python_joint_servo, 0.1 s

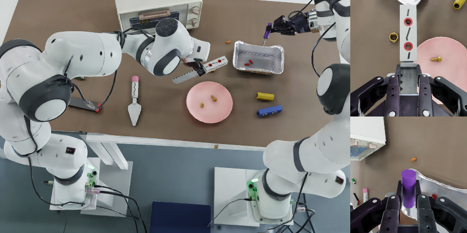R joints -25 6 13 -120 57 120 -44, 605 -366 154, 26 72 -65, 10 -69 -72, 20. L joints -8 5 -46 -127 -9 156 16, 403 -81 120, 16 -38 -91, -86 -51 6, 30. Camera -223 -1 1111, 38 1 -92, 7 -100 2
right.servo_j([-0.439, 0.108, 0.227, -2.091, 0.996, 2.101, -0.774])
right.gripper.move(0.020)
left.servo_j([-0.145, 0.089, -0.808, -2.217, -0.149, 2.716, 0.279])
left.gripper.move(0.030)

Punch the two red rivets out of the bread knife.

right.servo_j([-0.417, 0.159, 0.221, -2.006, 0.881, 2.125, -0.579])
right.gripper.move(0.000)
left.servo_j([-0.114, -0.096, -0.811, -2.369, -0.459, 2.756, 0.597])
left.gripper.move(0.000)
